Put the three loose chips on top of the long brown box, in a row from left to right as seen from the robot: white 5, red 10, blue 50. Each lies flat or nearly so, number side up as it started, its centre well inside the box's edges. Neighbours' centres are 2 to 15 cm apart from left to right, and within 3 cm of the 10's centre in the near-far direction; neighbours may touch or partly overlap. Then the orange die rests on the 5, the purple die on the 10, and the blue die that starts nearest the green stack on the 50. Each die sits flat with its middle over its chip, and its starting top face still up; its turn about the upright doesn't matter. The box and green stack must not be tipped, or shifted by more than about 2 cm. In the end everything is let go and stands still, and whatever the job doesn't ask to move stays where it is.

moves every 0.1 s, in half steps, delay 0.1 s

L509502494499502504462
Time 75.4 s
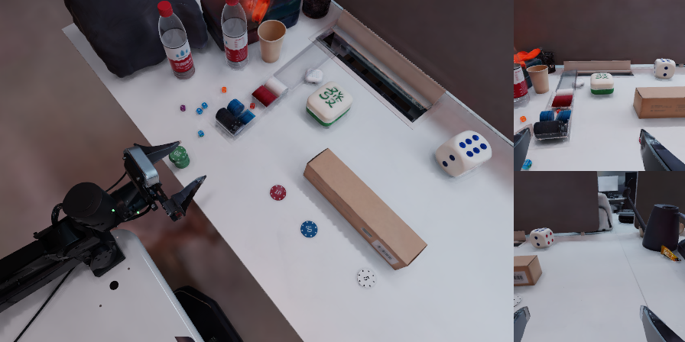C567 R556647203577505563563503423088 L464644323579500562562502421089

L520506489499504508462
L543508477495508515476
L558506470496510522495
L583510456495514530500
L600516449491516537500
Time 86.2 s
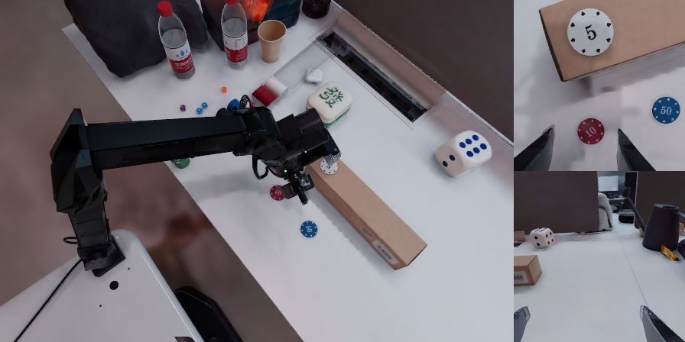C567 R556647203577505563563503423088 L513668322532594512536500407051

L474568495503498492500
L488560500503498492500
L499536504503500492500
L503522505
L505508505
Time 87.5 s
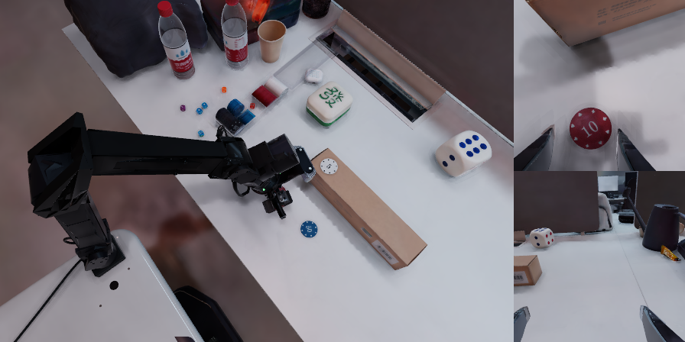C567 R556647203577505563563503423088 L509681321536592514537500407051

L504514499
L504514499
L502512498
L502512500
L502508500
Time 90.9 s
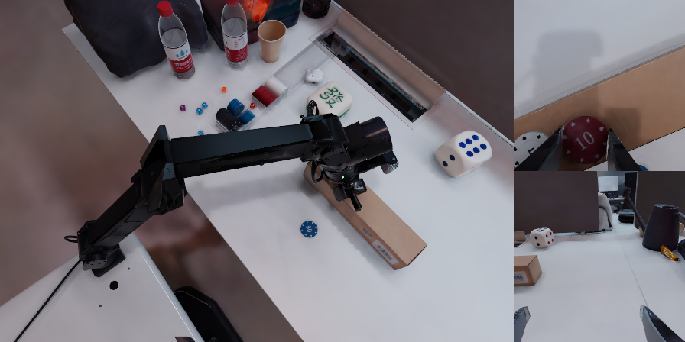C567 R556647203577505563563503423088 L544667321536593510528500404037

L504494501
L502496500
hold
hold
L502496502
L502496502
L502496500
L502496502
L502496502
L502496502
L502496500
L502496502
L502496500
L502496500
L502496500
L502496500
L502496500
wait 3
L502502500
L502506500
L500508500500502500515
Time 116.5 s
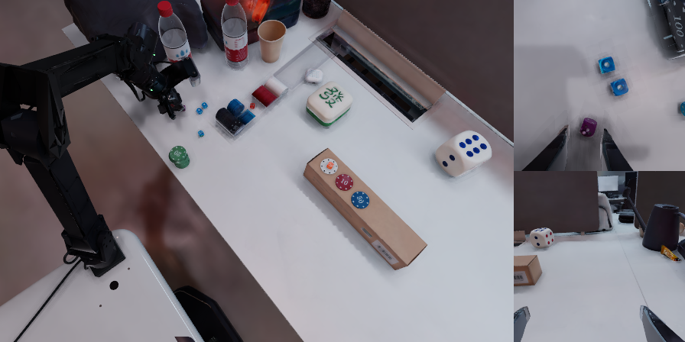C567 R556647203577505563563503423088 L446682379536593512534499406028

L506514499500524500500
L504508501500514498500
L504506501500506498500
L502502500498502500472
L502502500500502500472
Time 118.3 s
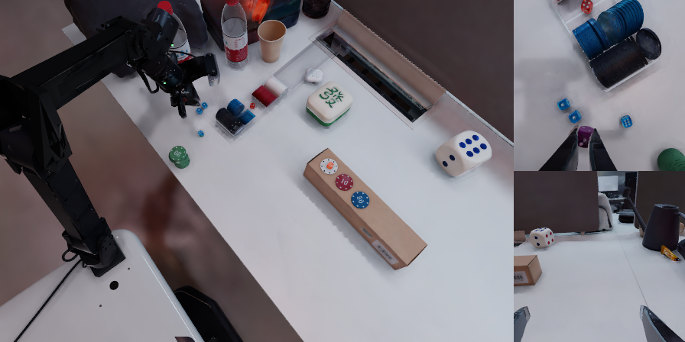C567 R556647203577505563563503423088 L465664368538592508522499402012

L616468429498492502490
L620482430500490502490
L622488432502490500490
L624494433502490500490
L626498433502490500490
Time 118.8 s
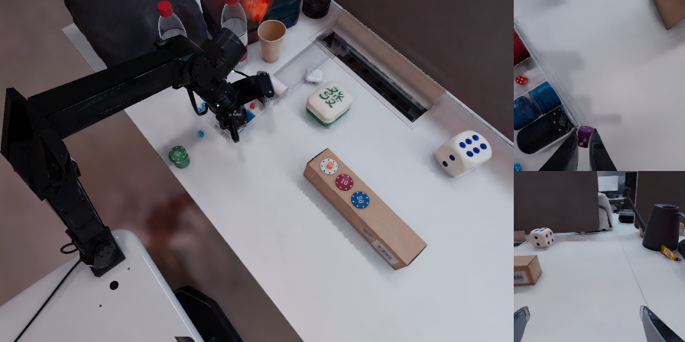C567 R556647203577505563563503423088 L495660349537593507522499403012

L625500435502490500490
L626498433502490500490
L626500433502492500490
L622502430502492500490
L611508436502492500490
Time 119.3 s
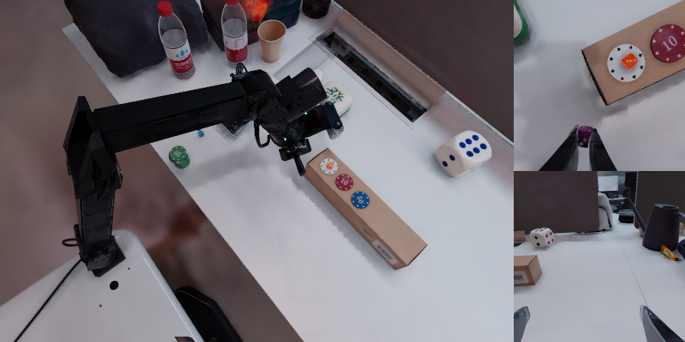C567 R556647203577505563563503423088 L528661330537592508524499403012

L600512442502492502490
L579514457502492502490
L560516468502492502490
L535514484502494502490
L520514491504494501490
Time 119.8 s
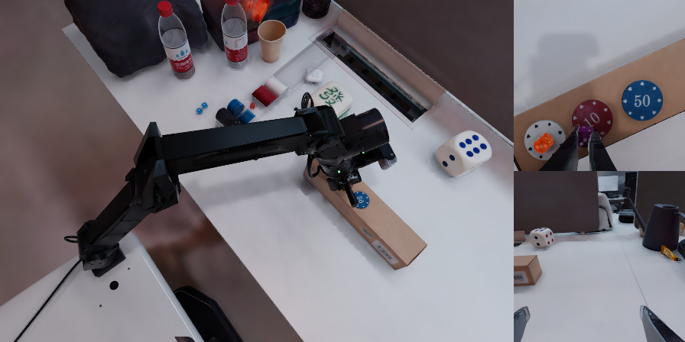C567 R556647203577505563563503423088 L544664320536593508526498403012

L508506499
L505500505
L503498505
L504498503
L504498503
L503498505
L503498505
L503496505
L503496505
L503496505
L504498503
L503496505
L503498505
L503498505
L503496505
L504496503
L504498503
L503498505
L503498505
L503496505
L503496505
L503498505
L503498505
L504496503
L503496505
L503500505
L503504505
L503504505502498498518
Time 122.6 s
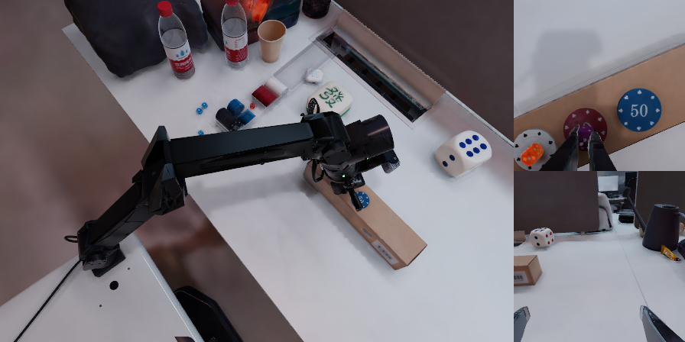C567 R556647203577505563563503423088 L544666320536593509527499404012

L503500505502498498518
L506494503502498498514
L504490503
L504482503
L502476502
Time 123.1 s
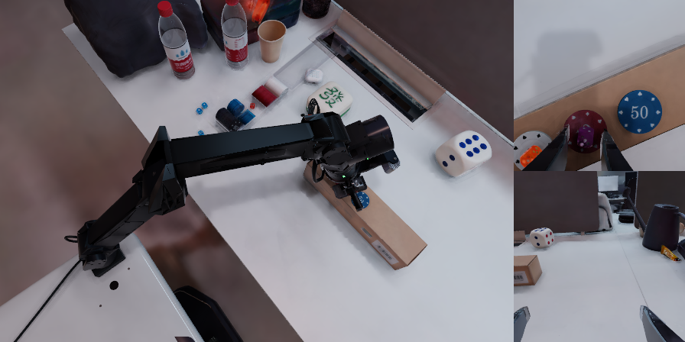C567 R556647203577505563563503423088 L545665320536593509527499404028

L495474505
L488478508
L465476516502496500500
L446464527502494498500
L423456545505490495500
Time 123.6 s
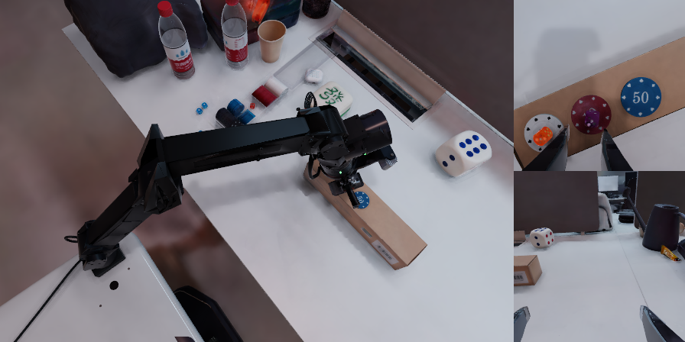C567 R556647203577505563563503423088 L538661322534594509529499404028

L407460553505488495500
L383472563505484495500
L370480568505484495500
L363488573505482495500
L363490573505482493500
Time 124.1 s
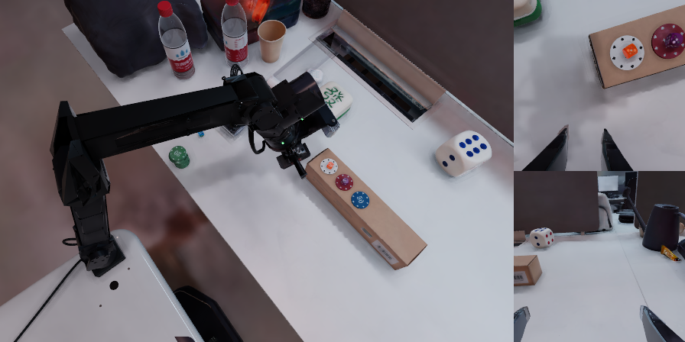C567 R556647203577505563563503423088 L508656336534593515541499409028

L366500570505484495500
L366508570505484495500
L372528567505486497500
L377542564505486497500
L395560554505488497500
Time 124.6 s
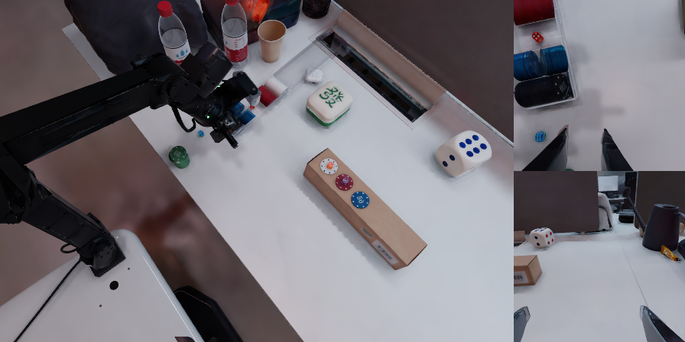C567 R556647203577505563563503423088 L475661351533592520555499417028

L410570549505490497500
L438568540507492497500
L456562533507494497500
L480546523505498497500
L489532516
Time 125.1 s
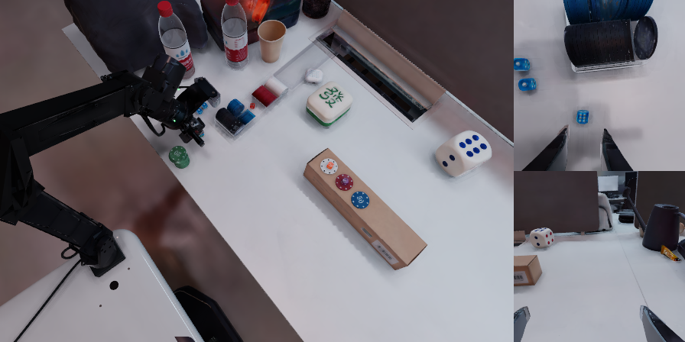C567 R556647203577505563563503423088 L458677358532592523562499421028

L500514510
L501506506
L503500505
hold
hold
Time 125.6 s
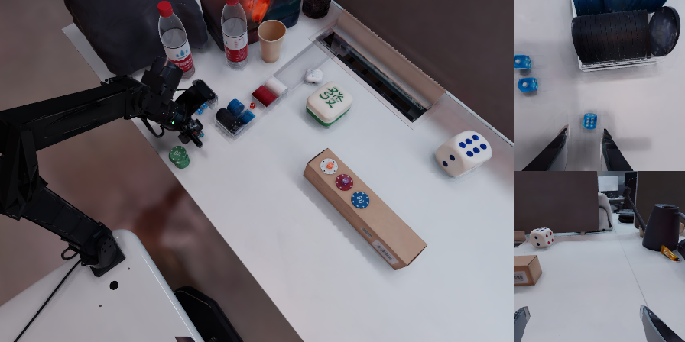C567 R556647203577505563563503423088 L458679359533591524561499421028

hold
hold
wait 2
L502504500
L504510501
L506518501
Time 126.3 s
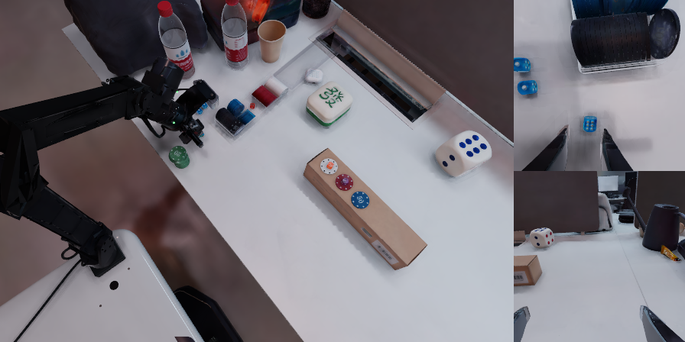C567 R556647203577505563563503423088 L459679359533591524561499420028

L506522503
L505520505
L503516505
L502512502
L500508502
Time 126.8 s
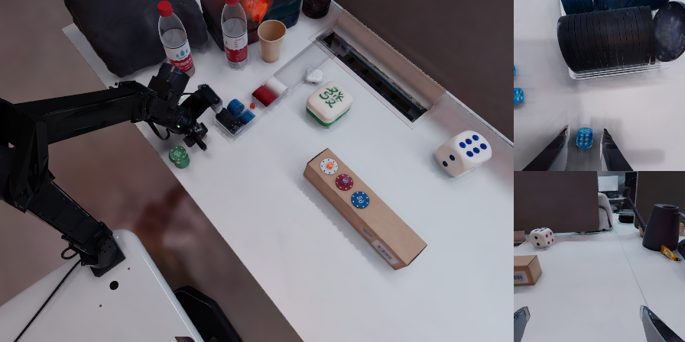C567 R556647203577505563563503423088 L461684360533591524560499420028

L500504502502498500472
L500502502502498500472
L498500502500498500485
L496500501500498502490
L496500499500498502490
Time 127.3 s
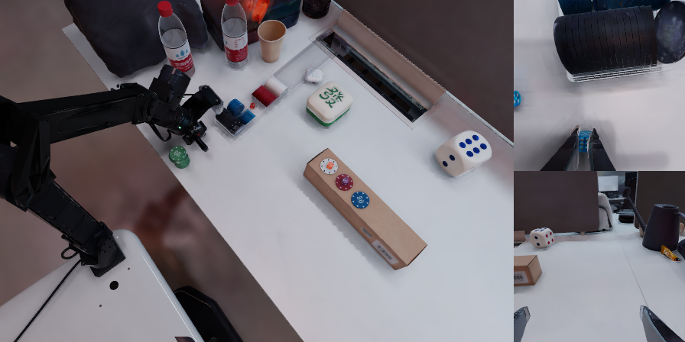C567 R556647203577505563563503423088 L461684360533591525560500420011

L496500499500498502490
L498490500
L500480498
L514458490500500500490
L527440484500502500490
L548424472500506500490
L562420460498510502490
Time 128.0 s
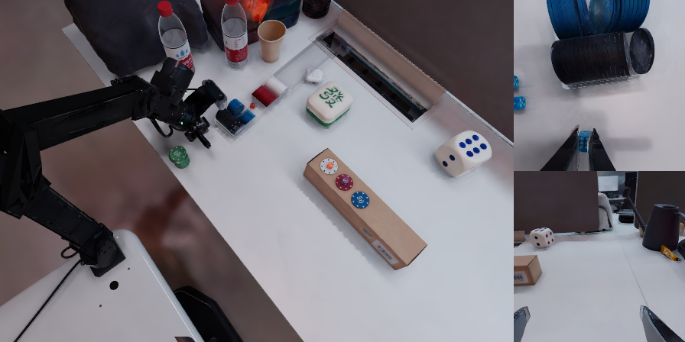C567 R556647203577505563563503423088 L466674358535591524558500418011

L585426446498512502490
L601436437497514504490
L612458428497514504490
L618474428497514504490
L620490428497512504490
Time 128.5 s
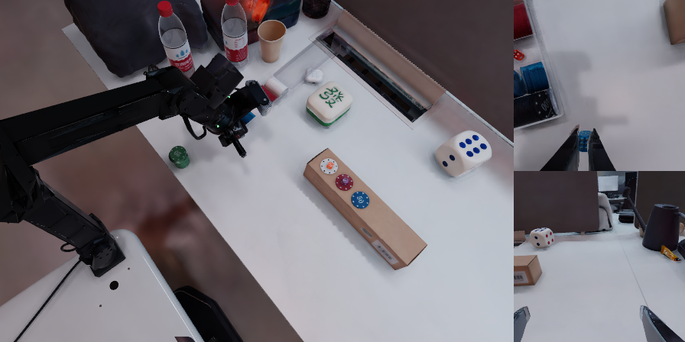C567 R556647203577505563563503423088 L493661343538591518544500410011

L624494429500512502490
L626498431502512502490
L626498431502512502490
L626498431500514502490
L624500431500514502490
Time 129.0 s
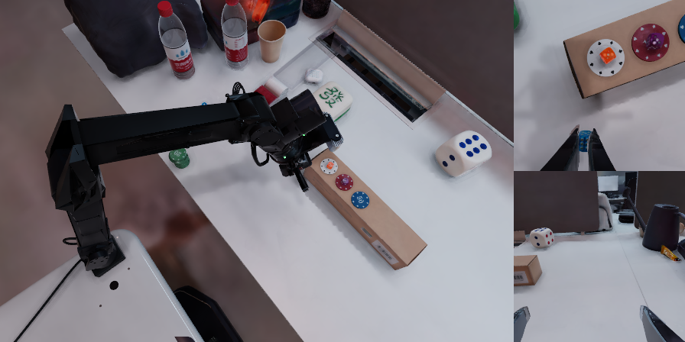C567 R556647203577505563563503423088 L529660323540591511528499404011

L613506437500512502490
L602512443502510502490
L577514457502506502490
L559514468502504502490
L536512482
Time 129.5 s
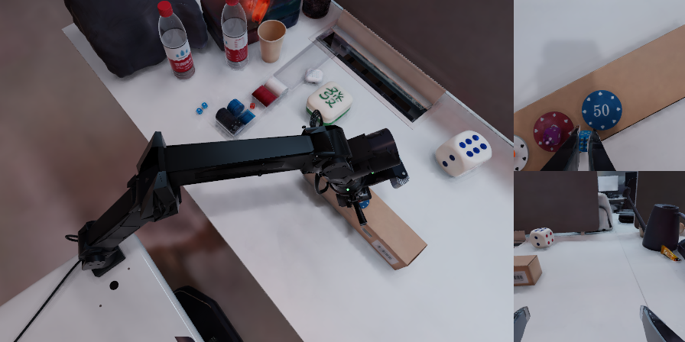C567 R556647203577505563563503423088 L550663311541591507519499402011

L520512491
L504506499
L499498504
L499494506
L499494506
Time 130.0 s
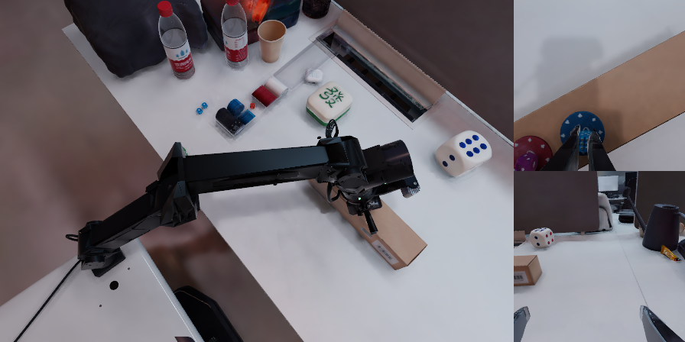C567 R556647203577505563563503423088 L553665310540591507519499402011

L497496506
L497498506
L497498506
L497496506
L497496506
L497496506
L499496506
L499496506
L499496504
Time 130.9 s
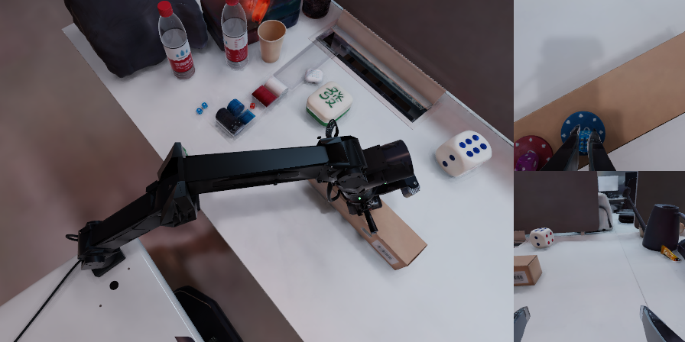C567 R556647203577505563563503423088 L552666310540591507519499402011

L499494504
L499496504
L497496504
L497498504
L497498504
L499496504
L499496504
L499496504
L497498504
L497498504
L499496504
L499494504
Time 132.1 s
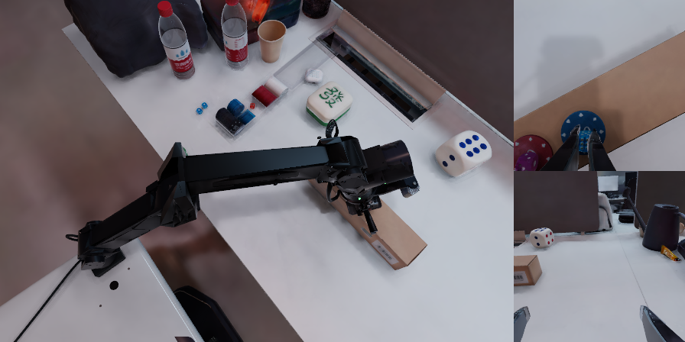C567 R556647203577505563563503423088 L552666310540591507519499402011

L499494504
L499496504
L499496504
L499498504502500500519
L500498502502500500519
L499496504502500500515
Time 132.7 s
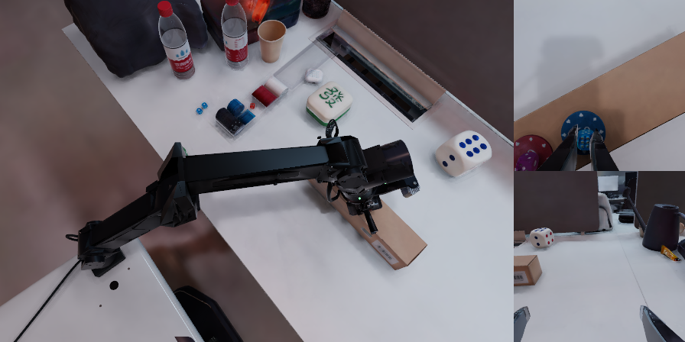C567 R556647203577505563563503423088 L552666310540591507519499402028

L499492504
L499482504
L497478504
L495476503
L496478501
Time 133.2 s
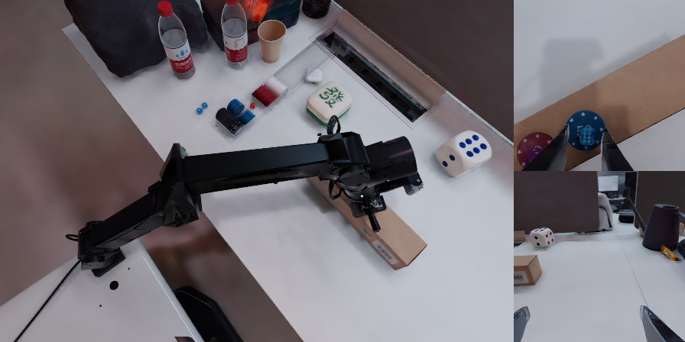C567 R556647203577505563563503423088 L553662310541591507519499402029

L484468499500498498500
L472460497501498494500
L460438495505498485540
L456422494506500477540
L457428492507500475540
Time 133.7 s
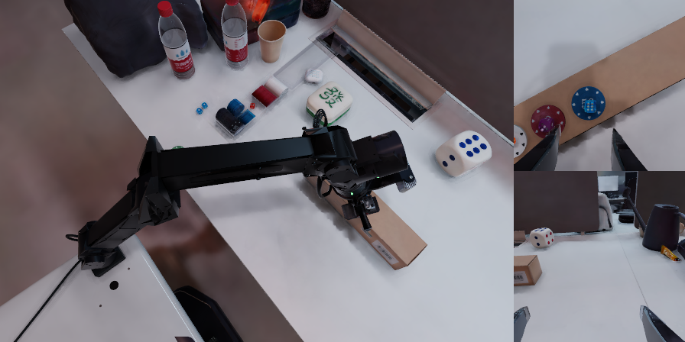C567 R556647203577505563563503423088 L543652308546588509520500402068

L457440492505500474526
L467460494503498480514
L478468496503498484500
L492482499504500491500
L498488500
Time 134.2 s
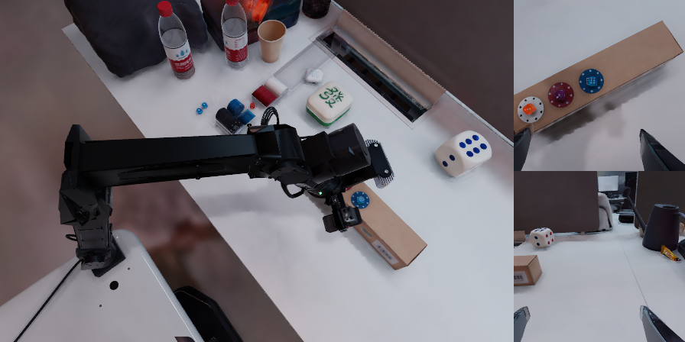C567 R556647203577505563563503423088 L537645307555583510519499402088

L502492502
L502492502
L502492502
L502492502
L502492502
L502490502
L500492502
L500494502
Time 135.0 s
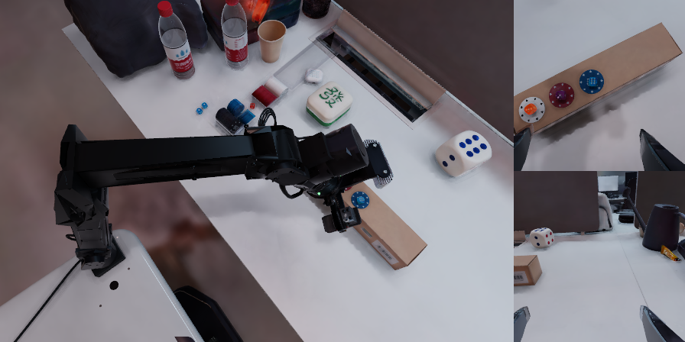C567 R556647203577505563563503423088 L537645307556582511520500402088

L500494500
L500496500
hold
L500496502
hold
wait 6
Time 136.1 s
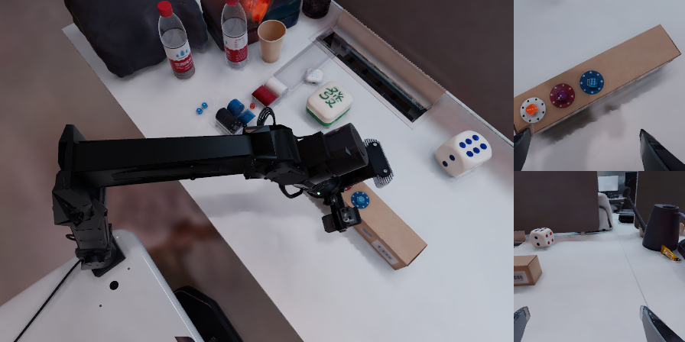C567 R556647203577505563563503423088 L537645307556582511520500402088

hold
hold
hold
hold
hold
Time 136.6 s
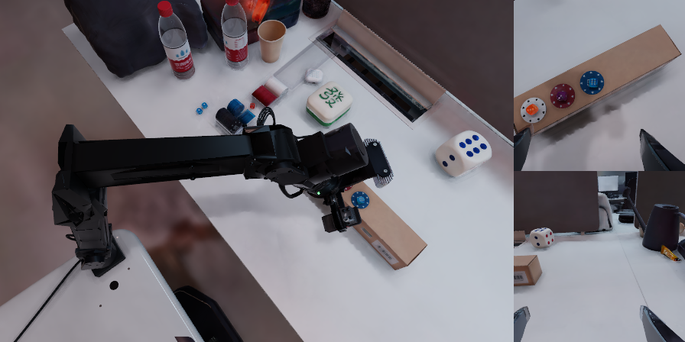C567 R556647203577505563563503423088 L537644307556582511520500402088

hold
hold
hold
hold
hold
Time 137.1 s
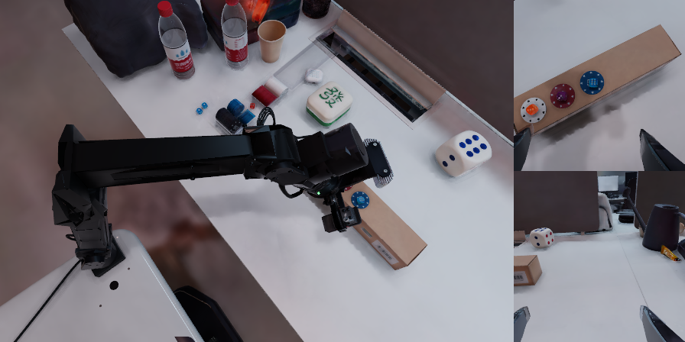C567 R556647203577505563563503423088 L537644307556582511520500402088

done
